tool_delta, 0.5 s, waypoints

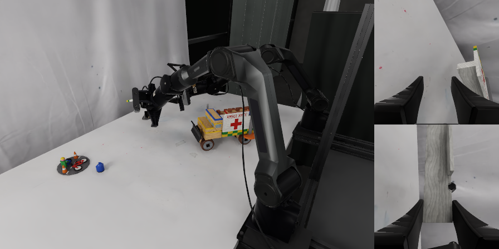R -106 363 959, -98 21 -1, -21 -95 24, 38. L -160 366 791, -52 66 54, -11 -68 72, 41. Camera 497, 0 47 88, 100 0 0

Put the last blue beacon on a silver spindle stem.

R500500500500500500462 L613382493560529533501
